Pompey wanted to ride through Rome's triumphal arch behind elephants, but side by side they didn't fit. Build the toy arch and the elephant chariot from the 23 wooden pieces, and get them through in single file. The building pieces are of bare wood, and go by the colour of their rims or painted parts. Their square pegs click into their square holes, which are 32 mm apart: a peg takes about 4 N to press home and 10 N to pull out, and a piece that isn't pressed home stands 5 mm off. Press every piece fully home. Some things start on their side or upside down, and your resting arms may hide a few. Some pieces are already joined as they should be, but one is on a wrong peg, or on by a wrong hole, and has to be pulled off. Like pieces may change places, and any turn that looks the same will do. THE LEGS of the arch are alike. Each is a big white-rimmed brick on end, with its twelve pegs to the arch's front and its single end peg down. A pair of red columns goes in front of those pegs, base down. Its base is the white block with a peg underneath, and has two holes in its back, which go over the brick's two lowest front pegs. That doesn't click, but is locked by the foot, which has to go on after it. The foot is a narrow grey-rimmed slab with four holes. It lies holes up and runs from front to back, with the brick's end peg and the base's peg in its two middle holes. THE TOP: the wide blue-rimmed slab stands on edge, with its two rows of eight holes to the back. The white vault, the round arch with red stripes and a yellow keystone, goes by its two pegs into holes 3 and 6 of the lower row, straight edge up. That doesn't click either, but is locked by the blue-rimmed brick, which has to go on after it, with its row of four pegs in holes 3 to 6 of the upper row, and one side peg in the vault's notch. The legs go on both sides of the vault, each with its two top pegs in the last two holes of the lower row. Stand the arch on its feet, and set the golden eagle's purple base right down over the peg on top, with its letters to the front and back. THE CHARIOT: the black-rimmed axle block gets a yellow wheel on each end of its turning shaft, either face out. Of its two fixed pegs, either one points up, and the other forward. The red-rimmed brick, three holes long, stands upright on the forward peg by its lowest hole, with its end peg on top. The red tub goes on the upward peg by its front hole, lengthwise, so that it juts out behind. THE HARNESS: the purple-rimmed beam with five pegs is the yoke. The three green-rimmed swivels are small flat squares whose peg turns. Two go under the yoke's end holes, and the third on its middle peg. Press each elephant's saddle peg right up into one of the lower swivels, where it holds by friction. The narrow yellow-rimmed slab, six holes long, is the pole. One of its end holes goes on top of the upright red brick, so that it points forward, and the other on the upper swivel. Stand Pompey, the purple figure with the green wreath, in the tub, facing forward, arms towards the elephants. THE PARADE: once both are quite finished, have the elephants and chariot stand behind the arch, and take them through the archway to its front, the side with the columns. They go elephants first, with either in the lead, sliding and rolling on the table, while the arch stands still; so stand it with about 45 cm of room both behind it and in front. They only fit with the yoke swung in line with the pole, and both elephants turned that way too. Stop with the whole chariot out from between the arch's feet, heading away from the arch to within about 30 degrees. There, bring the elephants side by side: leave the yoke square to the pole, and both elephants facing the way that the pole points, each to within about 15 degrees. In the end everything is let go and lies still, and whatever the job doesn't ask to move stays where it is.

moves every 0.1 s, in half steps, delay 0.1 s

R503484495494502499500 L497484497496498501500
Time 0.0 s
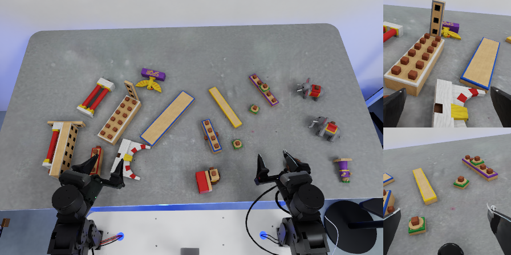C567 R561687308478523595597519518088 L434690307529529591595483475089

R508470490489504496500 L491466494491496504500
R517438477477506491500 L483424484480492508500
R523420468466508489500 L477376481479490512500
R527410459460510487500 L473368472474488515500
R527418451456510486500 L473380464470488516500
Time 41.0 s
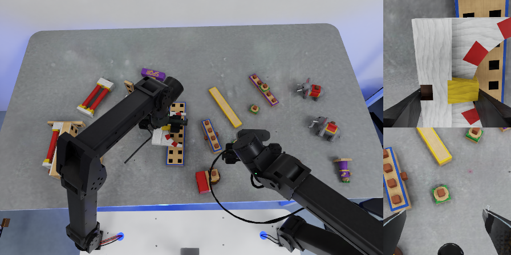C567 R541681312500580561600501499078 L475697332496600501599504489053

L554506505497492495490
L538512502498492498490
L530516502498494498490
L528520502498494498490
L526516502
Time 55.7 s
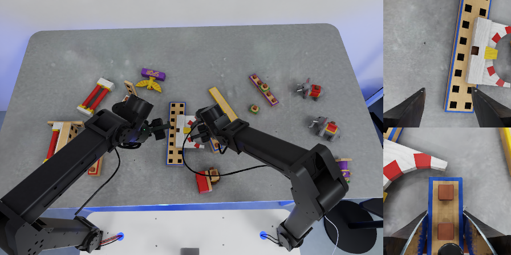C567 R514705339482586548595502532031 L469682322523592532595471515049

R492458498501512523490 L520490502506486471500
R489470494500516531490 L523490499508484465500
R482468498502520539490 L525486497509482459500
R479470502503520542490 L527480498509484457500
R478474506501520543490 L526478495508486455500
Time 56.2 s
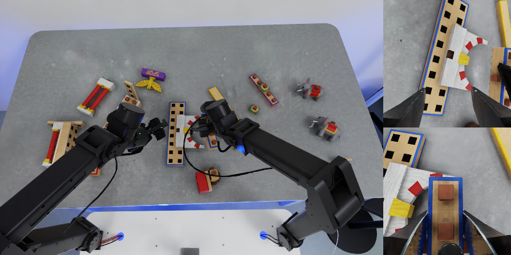C567 R511696339470580551595522522031 L473679322541581542582447523049

R476476507501518545490 L524478495508486455500
R473474511501518545490 L524476493508488455500
R471474510499516545490 L524474491506490454500
R471472510498514547490 L523474487506494452500
R474472509498514547490 L522474484506496452500
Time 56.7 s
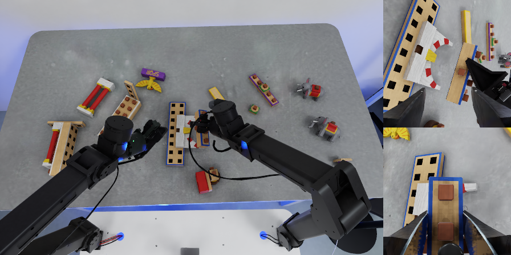C567 R506692340453568556585551509031 L478674320560561552557422526049

R476472507498512547490 L520476484504498452500
R476468507498510547490 L520478484504500452500
R476466505496508546490 L532488493503502456500
R477464503496508548490 L546494504505504458500
R480466500494504548490 L536496506503502474500
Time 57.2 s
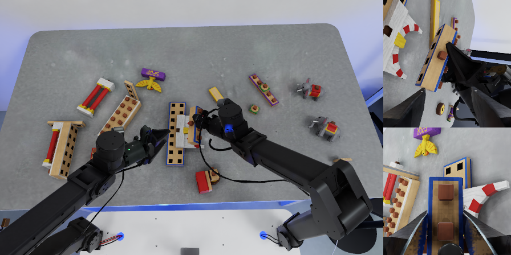C567 R501687341437551559563578499031 L483672317575536555527407525049

R480466498494502548490 L516492501503502486500
R482464496494500548490 L504492499503502495500
R483462492492500547490
R486462491492496545490 L503504497
R486462487492494545490 L501504496
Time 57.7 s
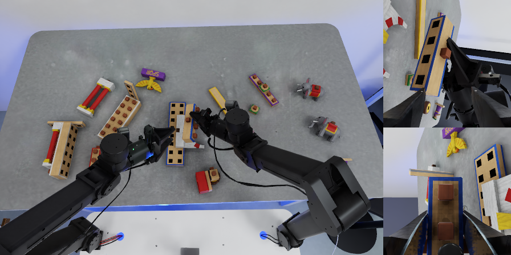C567 R498681340424531557533594492031 L486671318578529556519404523049

R487466485490492545490 L501502496
R489468485491490543490
R492474488496492530490
R492478488496490530490
R491482486492488535490
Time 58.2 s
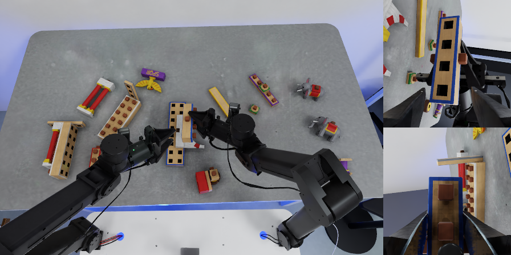C567 R495676338415511552505599486031 L486671318578529555519405523049

R492488488494490527490
R494490489495488523490
R495494487495486525490
R495498487493484525490
R496494489498490518490
